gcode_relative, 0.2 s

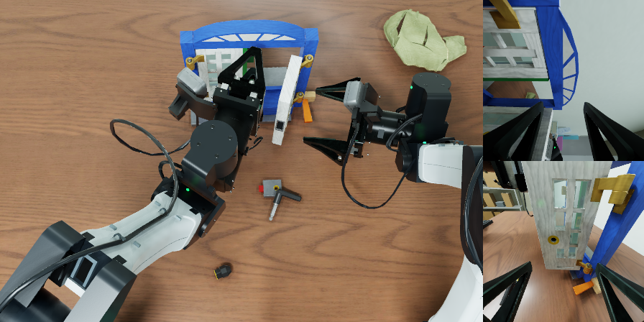R 403 -93 117, 27 95 -17, 96 -27 3, 90. L 422 19 250, 95 -30 1, -1 -1 100, 56. Camera 34 36 901, 34 0 -94, 0 -100 0

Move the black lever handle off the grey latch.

T1 G91 G1 X-4.8 Y4.5 Z-1.7 A-1.5 B1.0 C0.1 S50.6
T2 G91 G1 X-1.9 Y1.9 Z2.3 A1.0 B0.0 C0.4 S55.5
